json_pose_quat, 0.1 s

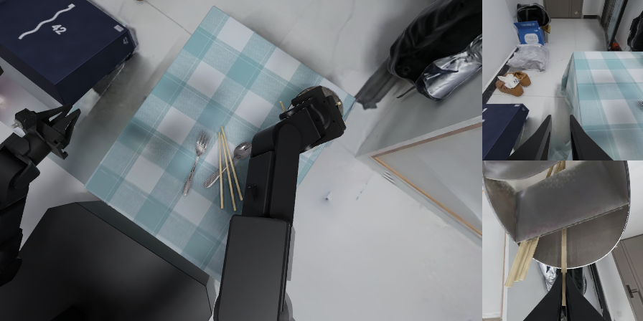R 738 -248 203, 64 -24 -73, 50 85 16, 3. L 443 220 174, 93 -2 -37, -3 -100 0, 19. Camera 486 -180 936, 8 5 -100, 53 -85 0
{"right": {"position": [0.738, -0.248, 0.203], "rotation": [0.367, 0.273, 0.889, -0.022], "gripper": 0.003}, "left": {"position": [0.443, 0.220, 0.174], "rotation": [0.007, 0.826, -0.011, 0.563], "gripper": 0.019}}

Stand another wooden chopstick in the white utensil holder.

{"right": {"rotation": [0.367, 0.274, 0.889, -0.021], "gripper": 0.000}, "left": {"gripper": 0.020}}
